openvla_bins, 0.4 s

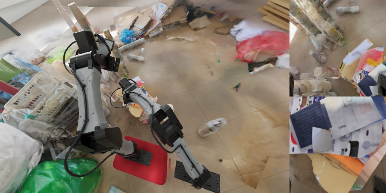R -78 20 774, -6 18 98, 99 -11 8, 90. L -197 -188 568, -4 -34 94, 96 24 13, 97. Camera 964, -16 -49 -86

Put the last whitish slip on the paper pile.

142 125 109 129 133 130 254 128 128 128 128 128 128 254
